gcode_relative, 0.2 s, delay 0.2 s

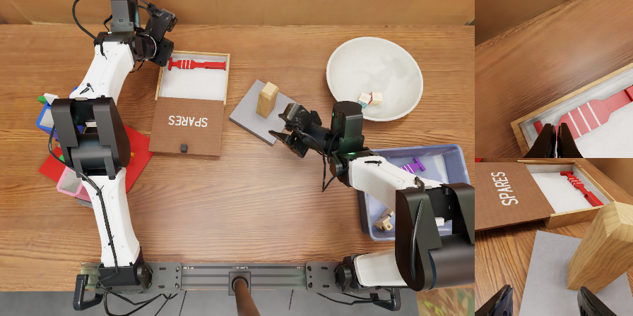R 365 -87 111, 50 74 -45, 86 -48 15, 45. L 613 209 88, 56 -34 -75, -51 -86 1, 0. Camera 55 23 816, 30 -1 -95, 0 -100 1

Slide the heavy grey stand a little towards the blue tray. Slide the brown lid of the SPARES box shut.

T1 G91 G1 X-13.2 Y22.0 Z-2.6 A-1.0 B0.2 C2.9 S44.3
T2 G91 G1 X-0.4 Y-0.8 Z-0.6
